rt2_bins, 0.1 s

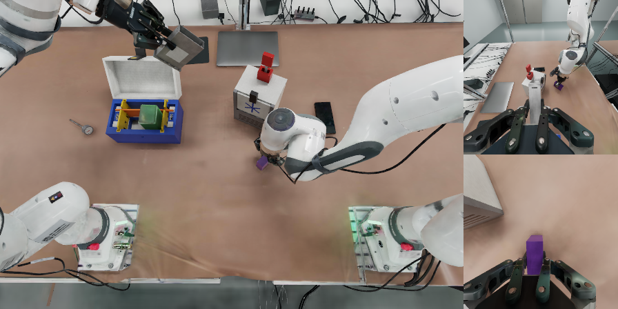R 262 -90 42, 0 -1 -100, -71 -71 0, 31. L 464 205 450, -1 -71 -71, -100 1 0, 25. Camera -16 32 933, 31 2 -95, 0 -100 -2

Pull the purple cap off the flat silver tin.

0 128 128 128 128 128 128 238 128 128 128 128 128 128 255
